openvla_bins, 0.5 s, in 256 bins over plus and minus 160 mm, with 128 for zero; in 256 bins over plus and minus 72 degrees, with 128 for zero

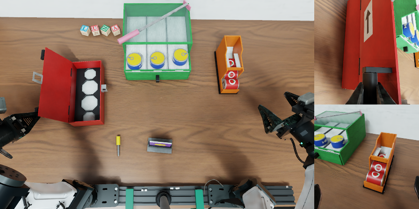R 343 -7 591, -42 -74 53, 90 -41 15, 94. L -385 36 651, 50 -49 71, 68 -28 -68, 14. Camera 785, 3 -32 -95

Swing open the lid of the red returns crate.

122 118 131 122 129 129 254 127 128 128 128 128 128 71
